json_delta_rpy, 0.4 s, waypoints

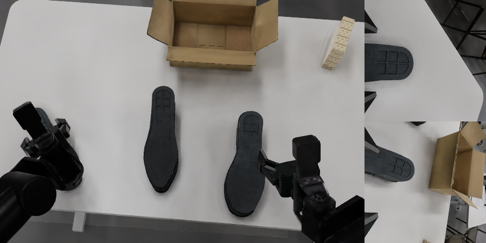R 472 -164 133, 74 26 -62, 34 -94 0, 79. L 469 408 21, 50 49 -71, 70 -72 0, 78. Camera 142 6 1094, 36 5 -93, 15 -99 0

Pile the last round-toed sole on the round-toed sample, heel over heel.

{"right": {"position": {"x": -24.2, "y": -57.3, "z": 16.9}, "rotation": {"roll": -1.3, "pitch": 2.9, "yaw": 10.7}}, "left": {"position": {"x": -0.4, "y": -1.3, "z": -4.0}, "rotation": {"roll": 0.0, "pitch": 0.1, "yaw": 0.0}, "grip": 0.36}}
